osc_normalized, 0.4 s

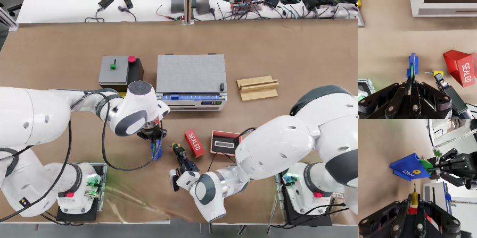R 135 67 70, 78 43 -45, 49 2 87, 19. L 161 166 118, -25 2 -97, -3 -100 -1, 4. Camera -14 35 938, 32 2 -95, 0 -100 -2

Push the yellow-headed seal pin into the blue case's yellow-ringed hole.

[0.005, 0.000, 0.003, 0.002, -0.002, -0.009, 0.99, 0.000, 0.000, 0.000, 0.000, 0.000, 0.000, 1.00]
